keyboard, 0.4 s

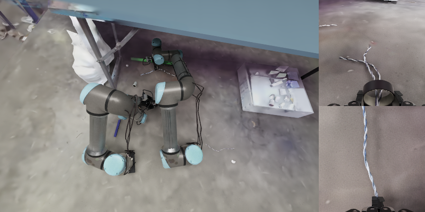R 14 1016 834, 0 100 0, -27 0 96, 2. L 17 1044 472, 81 57 13, 16 0 -99, 44. Camera 1068, 5 92 40, 100 -5 0

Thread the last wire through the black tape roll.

R> d21 r5 s11 x2 L> x39
